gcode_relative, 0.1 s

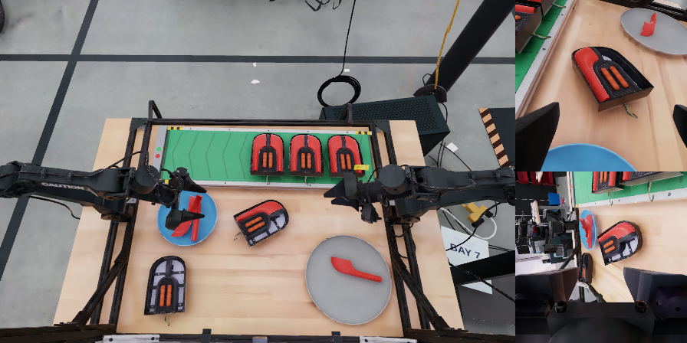R -4 -201 202, 0 87 -50, -1 -50 -87, 59. L -11 171 167, -6 -87 -48, -98 -4 20, 79. Camera -299 3 1034, 41 1 -91, 1 -100 0

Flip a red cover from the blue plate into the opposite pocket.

T1 G91 G1 X0.0 Y0.0 Z0.0 A0.0 B0.0 C0.0 S59.9
T2 G91 G1 X0.2 Y0.5 Z-9.4 A6.0 B2.8 C3.5 S79.8
